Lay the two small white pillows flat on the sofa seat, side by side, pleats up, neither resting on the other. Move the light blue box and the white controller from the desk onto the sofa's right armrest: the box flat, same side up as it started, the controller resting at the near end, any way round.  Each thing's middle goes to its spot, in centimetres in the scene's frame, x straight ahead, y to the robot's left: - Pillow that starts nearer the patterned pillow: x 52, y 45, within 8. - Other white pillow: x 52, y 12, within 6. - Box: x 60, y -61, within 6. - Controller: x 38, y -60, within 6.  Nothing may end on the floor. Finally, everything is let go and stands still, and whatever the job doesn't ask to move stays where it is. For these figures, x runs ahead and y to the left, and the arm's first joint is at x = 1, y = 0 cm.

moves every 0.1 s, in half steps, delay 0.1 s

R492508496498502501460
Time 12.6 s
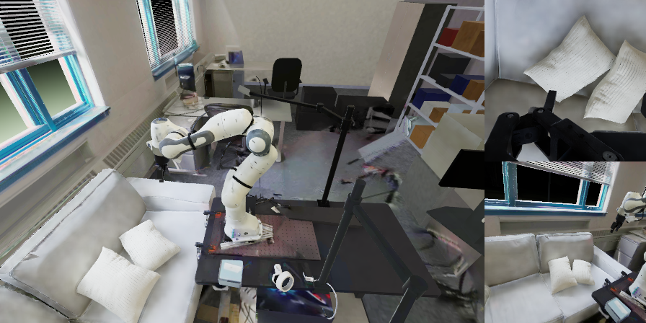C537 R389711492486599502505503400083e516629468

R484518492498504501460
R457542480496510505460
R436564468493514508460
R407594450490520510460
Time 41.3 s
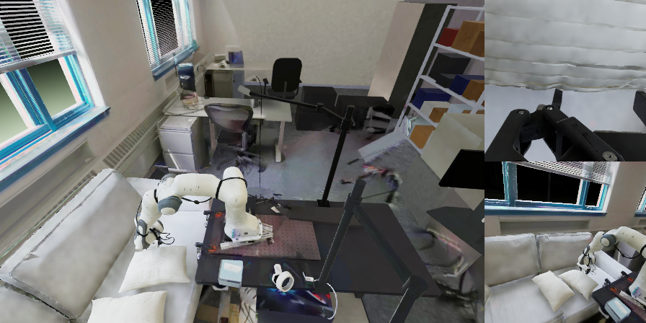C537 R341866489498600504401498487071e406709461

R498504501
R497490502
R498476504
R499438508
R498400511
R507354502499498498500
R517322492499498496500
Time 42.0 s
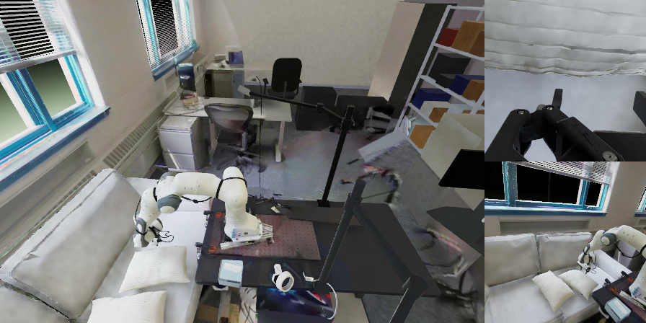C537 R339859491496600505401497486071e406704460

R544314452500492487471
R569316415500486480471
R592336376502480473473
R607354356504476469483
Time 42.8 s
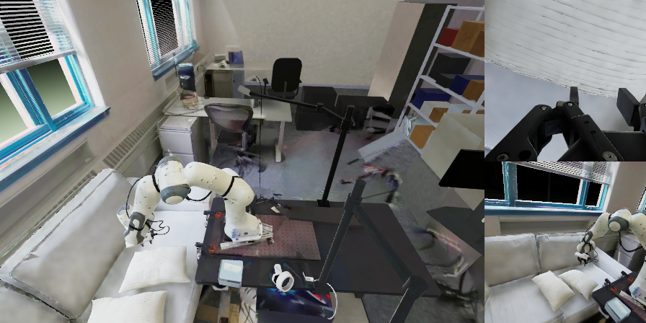C537 R352817461510599510407513467042e423666438

R602374373513478470500
R602374376514476472500
R607378379515474474500
R612382383518474474500
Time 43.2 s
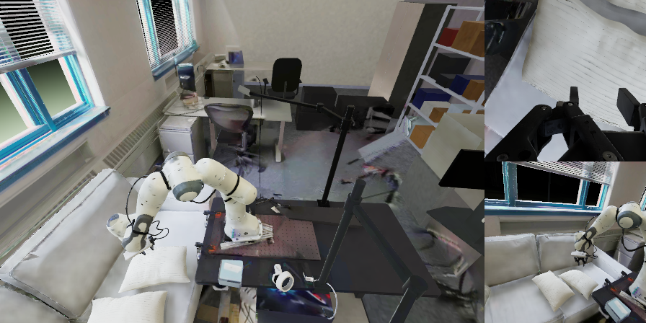C537 R366800438522596517415528455042e437654430

R620388390519472476500
R623392394523470478500
R631398401526468481500
R635404406527466482500
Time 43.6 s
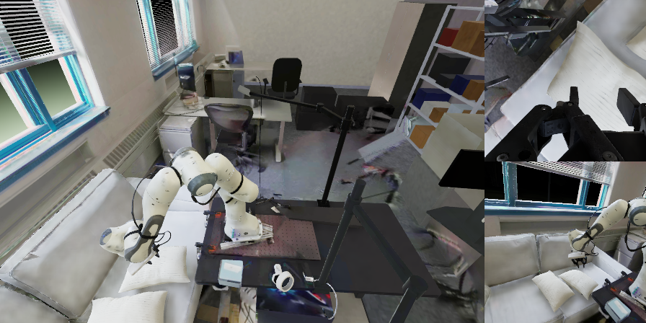C537 R385786417531591528429542444042e450646427

R641412411528464484500
R645418416529462486500
R646426425532460489500
R647432429533460490500
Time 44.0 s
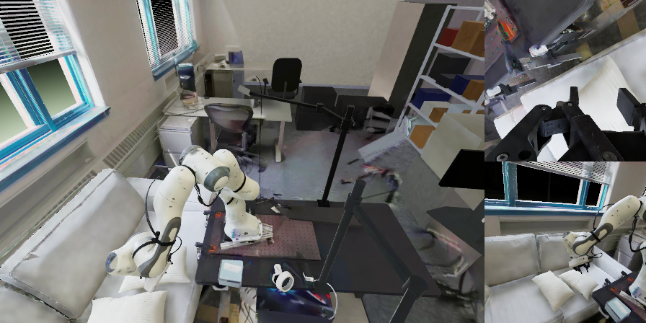C537 R409775401534583544447556436042e461641425

R647440436535458493500e545496483
R648448441535456496500
R648452444533456497500
R647456442534454499500
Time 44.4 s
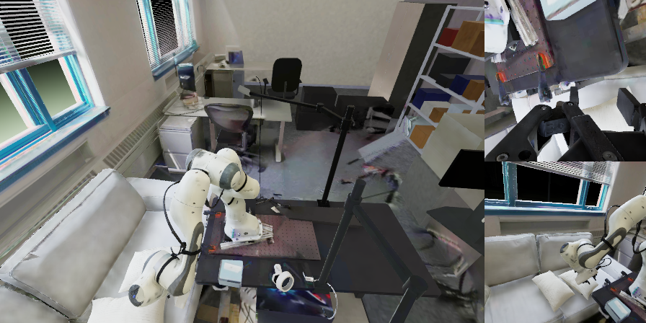C537 R438769389529572563468569435042e469640422

R644460442534454499500
R644466439536452501500
R644476439534452502500
R646482438534452502500
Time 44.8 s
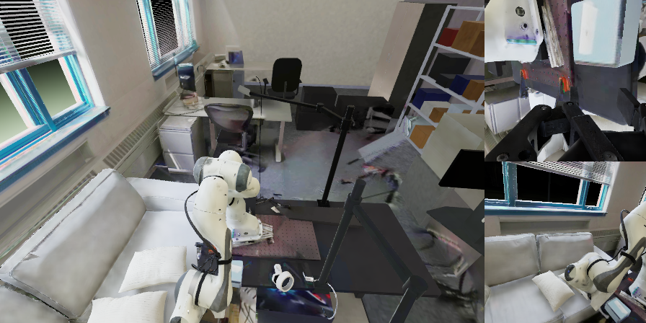C537 R466764382516561578488579440042e479643416

R648488441532450503500
R652494443532450503500
R655500450532448503500
R658508454532448506500
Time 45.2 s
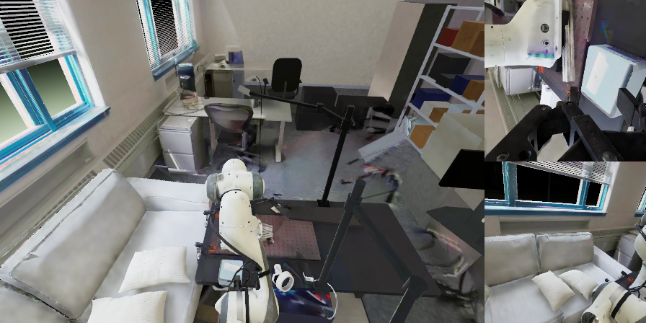C537 R494762377497548588507588452042e491652407

R658516464530446507500
R659524468529444508500
R655530473526444508500
R654534474525446506500e620698467
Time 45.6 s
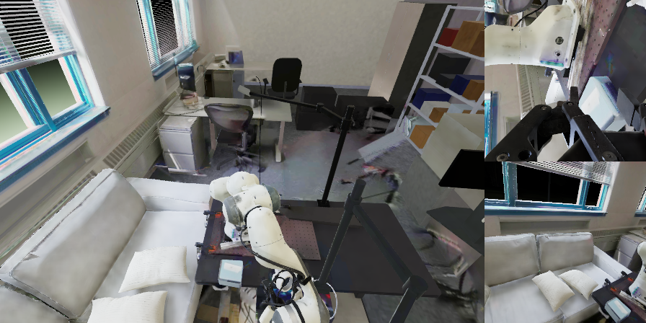C537 R523763377472534590521593471042e507668400

R637534479519454506500e611696484
R621536481516464505500
R590536490509478506500
R566536495504490505500
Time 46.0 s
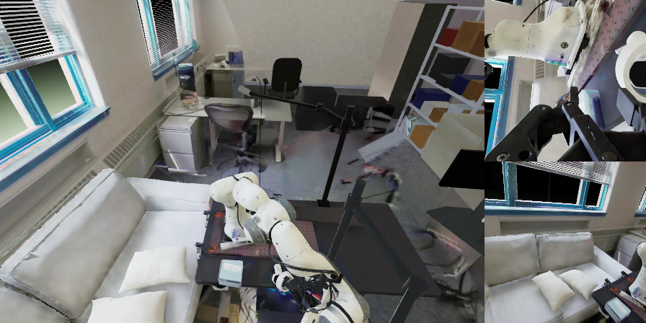C537 R547768380450523584526596489042e524689398

R537528492
R519514488495502504500
R506502481494504505500
R499494478495504506500
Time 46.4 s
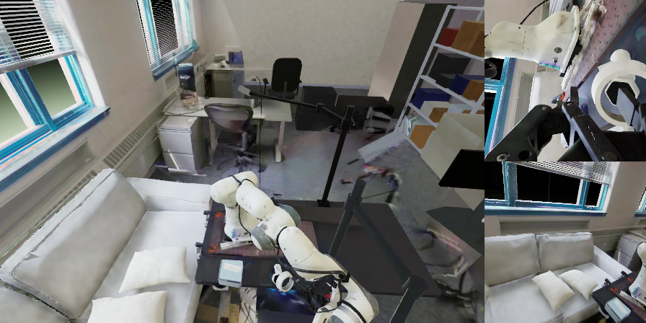C537 R555773383446521582528596493042e530700400

R496492478493504508500
R496494481493504508500
R494496482493504508500
R492496483495504506500
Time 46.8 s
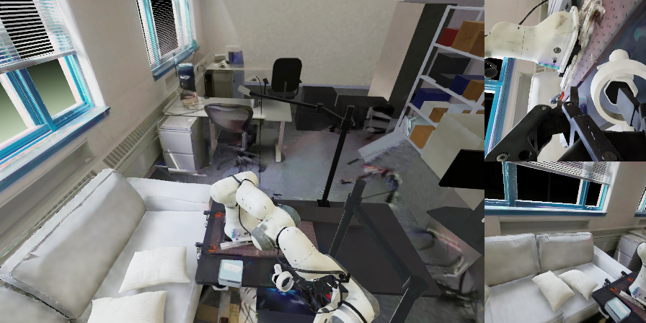C537 R555773383447522582528596492042e530701400

R494496485495504506500
R495498486496502505500
R494500489
R498500494
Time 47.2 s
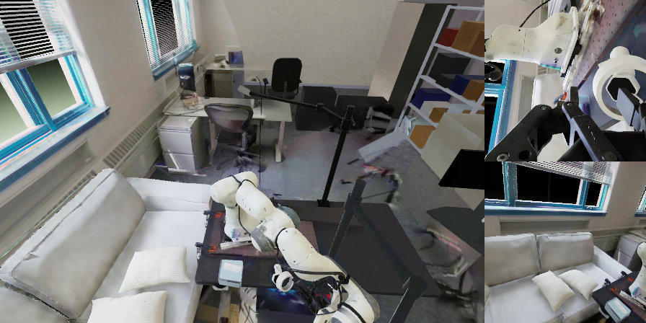C537 R555772381448522582525596490042e530702400

hold
hold
hold
hold
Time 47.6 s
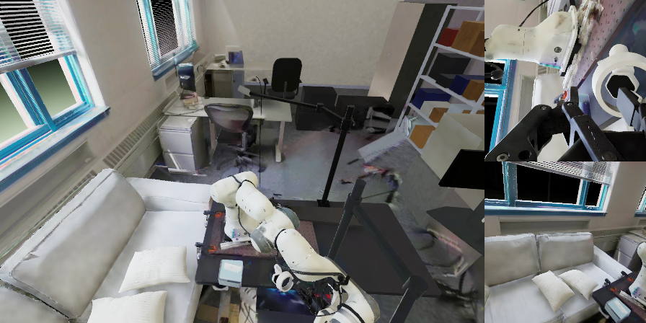C537 R555772380448522582525596490042e530703400

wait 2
R490506507
R481512514500500500500
R468524527
R455532539499502498500
R451526545
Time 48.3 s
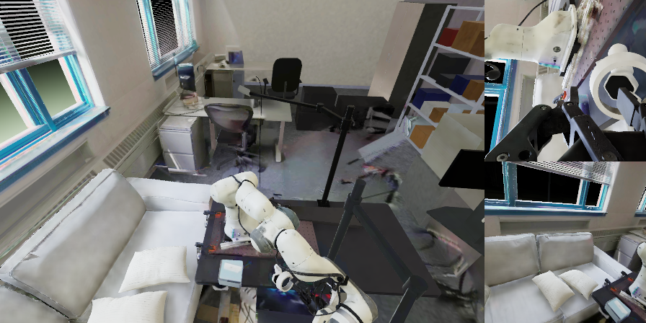C537 R553775382447521582524597490042e529702399

R451514547
R454504552
R458500554
R464498552
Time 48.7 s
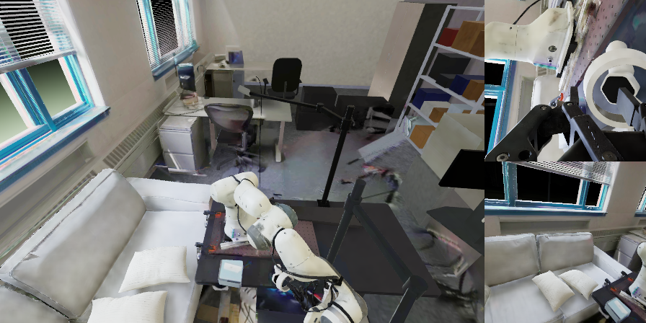C537 R548779387448521583524597491042e526695398

R468498547
R475496536496502498460
R481496524496504498460
R486494518496504498461
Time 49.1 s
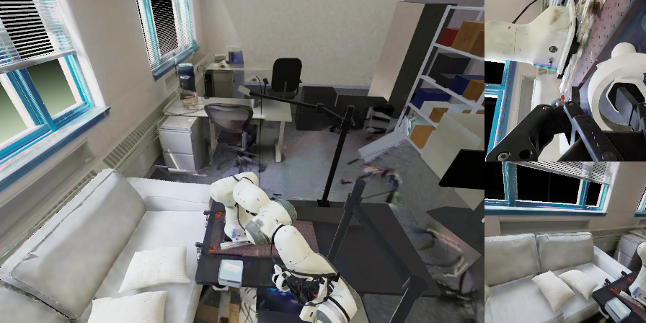C537 R545780392447520582524597491035e524689398

R490496513498504497470
R491498512498504497480
R492498513498504497488
R492498513498504497491
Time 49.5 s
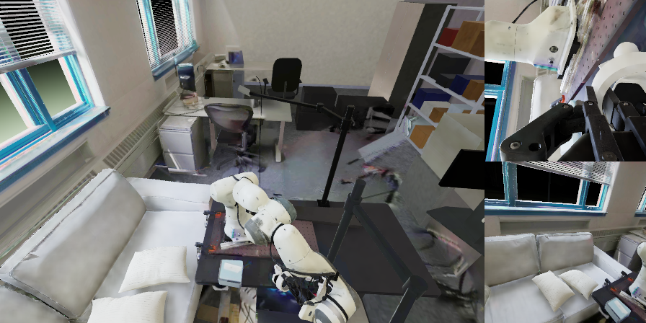C537 R544779392447521582524597491010e524687398

R494498515499502498491
R495498514500502500491
R498500514
R502500509
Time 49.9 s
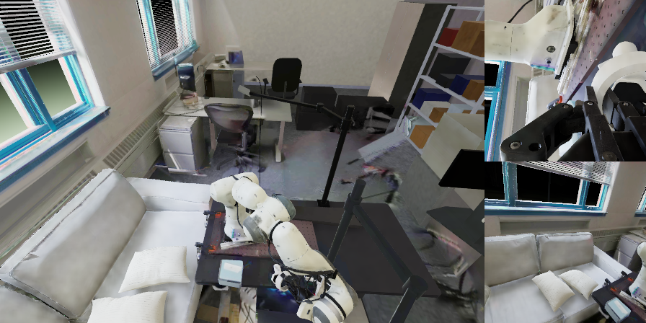C537 R543779393448524582525596488010e522684399

R504500505
hold
R503498498
R502498496
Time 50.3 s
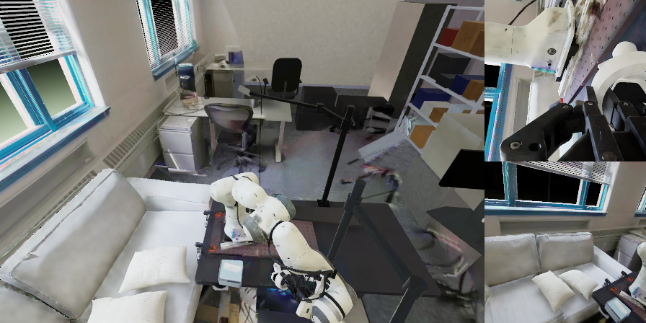C537 R543779394449523583525596489010e522683399

R502498496
R502498496
R502498496
R502498496
R502498496
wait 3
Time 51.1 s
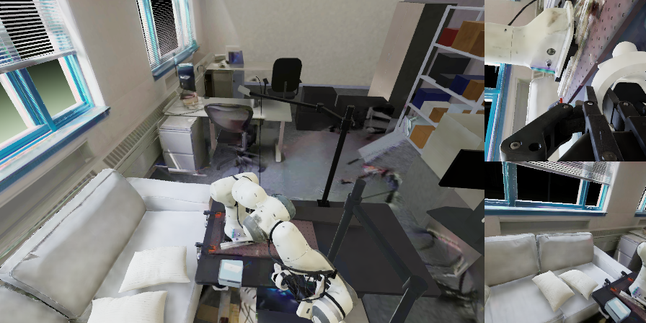C537 R544779393449523583525596488010e522683399

hold
hold
R496488501
R494476499
R486438495
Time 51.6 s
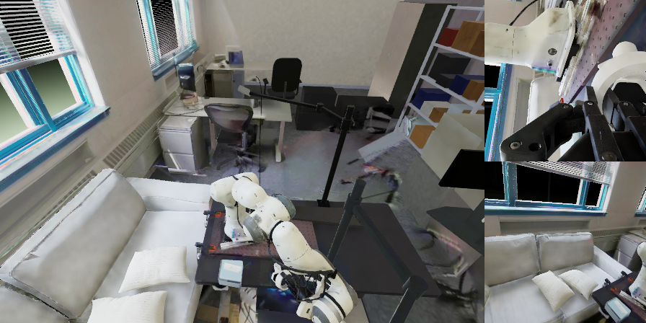C537 R543778393449523583525596489010e522683399

R478404491
R450372490499502498491
R420356493499506498491
R363382501498514497491
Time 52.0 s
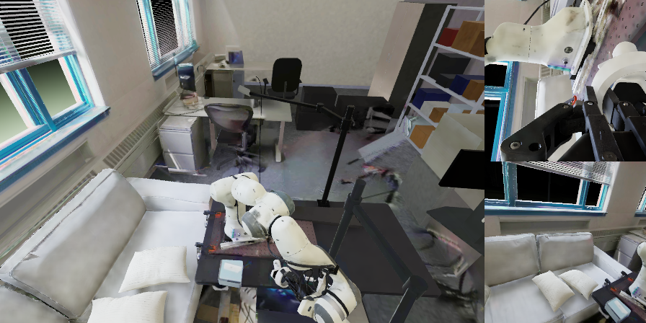C537 R541766391448521583523597489010e520676400

R317416510499522496491
R282452519499526496491
R266480526498526494491
R264494530495524494491
